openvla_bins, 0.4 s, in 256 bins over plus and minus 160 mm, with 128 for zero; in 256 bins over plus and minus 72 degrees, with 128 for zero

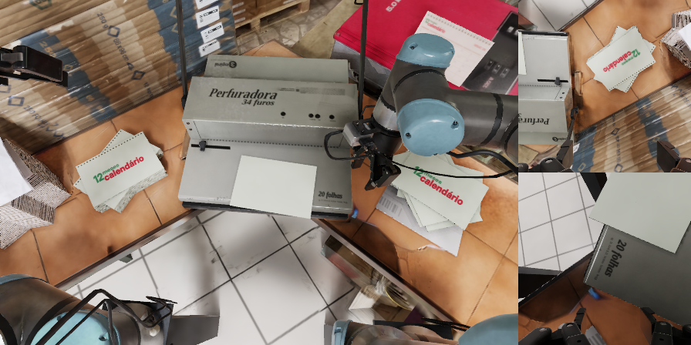R 241 8 708, -5 63 78, -28 -76 59, 61. L -337 -141 463, 4 -4 100, -100 -3 4, 87. Camera 768, -4 -42 -91

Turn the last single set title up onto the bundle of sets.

83 120 139 143 93 75 176 128 128 128 128 128 128 254
